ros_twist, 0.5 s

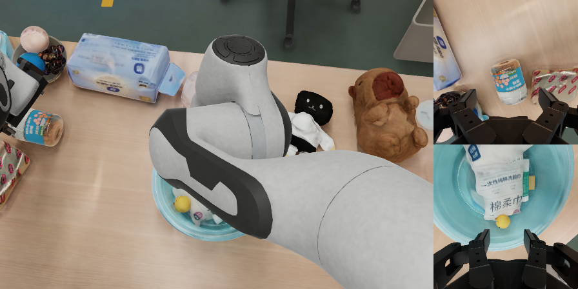R 319 92 152, -34 13 -93, -76 -62 19, 47. L 386 443 151, 0 0 -100, -94 33 0, 85. Camera 142 27 1020, 27 5 -96, 18 -98 0

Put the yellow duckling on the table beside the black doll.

right_twist: {linear: {x: -0.023, y: 0.016, z: -0.030}, angular: {x: 0.10, y: -0.11, z: 0.08}}
right_gripper: {position: 0.047}
left_twist: {linear: {x: 0.000, y: 0.000, z: 0.000}, angular: {x: 0.00, y: 0.00, z: 0.00}}
left_gripper: {position: 0.085}
